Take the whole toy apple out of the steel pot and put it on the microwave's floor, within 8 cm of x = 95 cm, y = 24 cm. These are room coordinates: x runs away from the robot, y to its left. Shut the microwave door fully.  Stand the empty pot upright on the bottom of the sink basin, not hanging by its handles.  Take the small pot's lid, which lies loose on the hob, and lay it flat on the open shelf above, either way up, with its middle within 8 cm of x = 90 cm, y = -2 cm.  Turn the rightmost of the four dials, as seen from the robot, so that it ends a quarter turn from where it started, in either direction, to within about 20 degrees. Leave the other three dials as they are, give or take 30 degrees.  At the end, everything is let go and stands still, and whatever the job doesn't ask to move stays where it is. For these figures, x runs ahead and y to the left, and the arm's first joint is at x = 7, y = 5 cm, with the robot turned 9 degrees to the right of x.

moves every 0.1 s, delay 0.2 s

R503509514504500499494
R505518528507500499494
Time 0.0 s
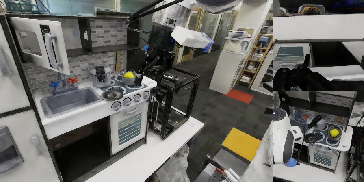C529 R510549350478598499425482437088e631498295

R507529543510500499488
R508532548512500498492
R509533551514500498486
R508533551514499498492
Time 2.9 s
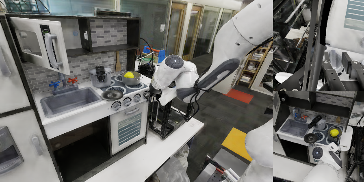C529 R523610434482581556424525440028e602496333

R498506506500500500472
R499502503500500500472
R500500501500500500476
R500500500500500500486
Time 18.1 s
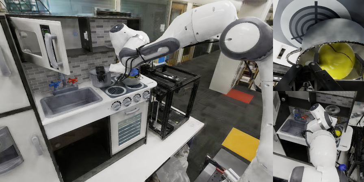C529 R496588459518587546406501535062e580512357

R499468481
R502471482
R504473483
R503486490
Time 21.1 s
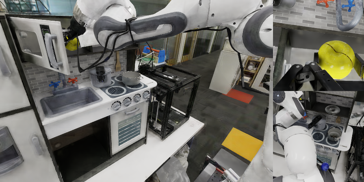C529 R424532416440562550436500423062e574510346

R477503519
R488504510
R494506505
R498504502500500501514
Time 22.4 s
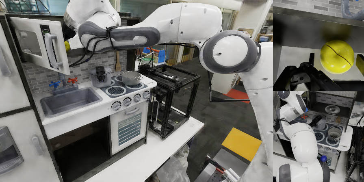C529 R414535424440562550436500423075e564520352

R533477473
R536475470
R541471467
R538474469
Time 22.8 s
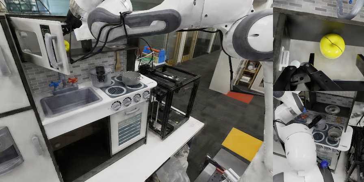C529 R426525414440562551436500423075e576508344

R531480475
R514494490
R504500498
R498503501
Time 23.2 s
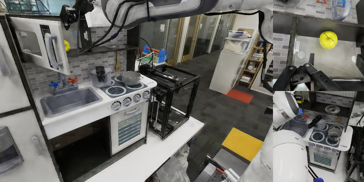C529 R440514403440562551436500423075e588499332

hold
hold
hold
hold
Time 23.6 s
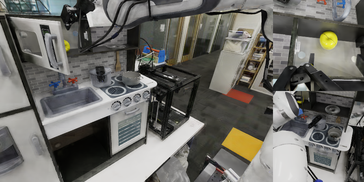C529 R440514403439562550436500423075e589498332

hold
R505485493500500500461
R511469486500500500461
R511462471500503499460
R506466462499505499460
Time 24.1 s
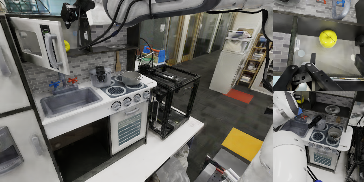C529 R441510401439561550436500423066e589498331

R489483451499509500460
R481493448500512500460
R473500442501514500469
R475496444500514500479
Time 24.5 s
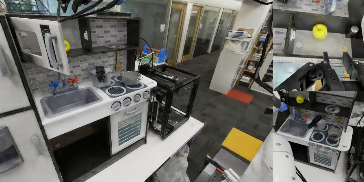C529 R440499380446562557427500431020e586499326

R478497448500514500490
R479501450500513500500
R486517471500508500500
R495531491500504500500
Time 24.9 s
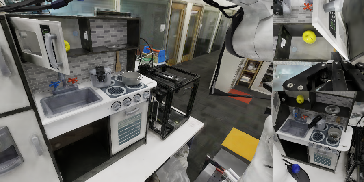C529 R431499359457562565416500445000e572505325

R510528522501500501500
R517522528
R523510536499498500500
R522505541499497500500
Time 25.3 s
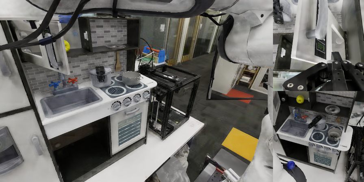C529 R430509358460562568414500449000e570506324

R517502547500496500500
R514503548500496500500
R506503547499496500500
R503501549500496500500
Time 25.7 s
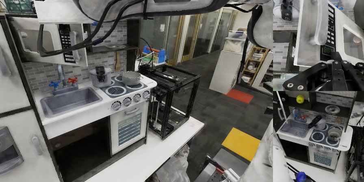C529 R439511377458562566416501446000e582500326

R496501549500497500500
R490501547499497501500
R485500544499496500500
R484499542500496500500
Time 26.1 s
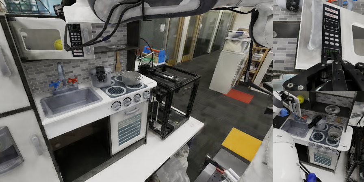C529 R440512399455562564418500443000e583501332

R484499532500497500500
R484499525500497500500
R489499513
R494499506
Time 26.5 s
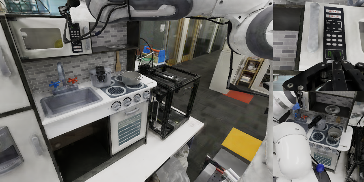C529 R433512417452562562421500438000e575507341

R497499500
R499499501
hold
hold
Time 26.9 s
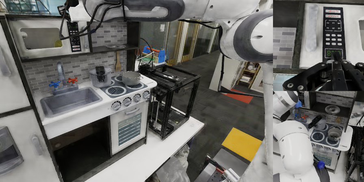C529 R432512418452562562422500438000e572510343

R499499499
R499499499
R499500499
hold
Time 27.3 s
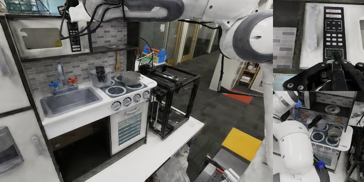C529 R431512418452562562422500438000e571510344

hold
hold
hold
R499500501
R499500502
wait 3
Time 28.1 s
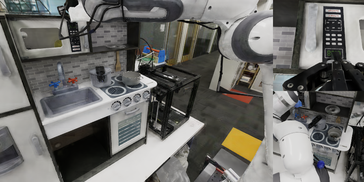C529 R431512419452562562422500438000e571510344

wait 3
R512497486
R522495472
R536505471498501499500
R541518483496501498500
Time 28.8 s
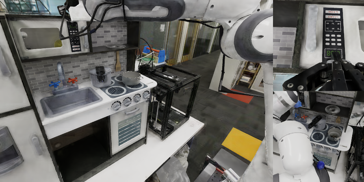C529 R433511416452562562422501438000e574508342

R539535509493500496514
R538544522492499494507
R538546528491500494510
R538545526492500495500
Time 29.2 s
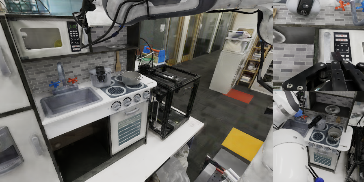C529 R450520413456569558421500439007e588499333

R538544523492500494509
R538545524491500494505
R538545525491500494508
R538544525492501494505
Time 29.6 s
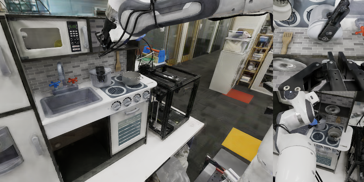C529 R466540424464580548420500440016e593497333

R536542523492501495508
R534541523492500495505
R526531519494500496505
R518522513496500497500
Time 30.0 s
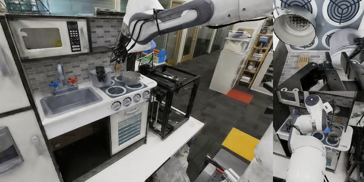C529 R483558435472588538419500441026e595497335

R507509502
R503503500
hold
hold
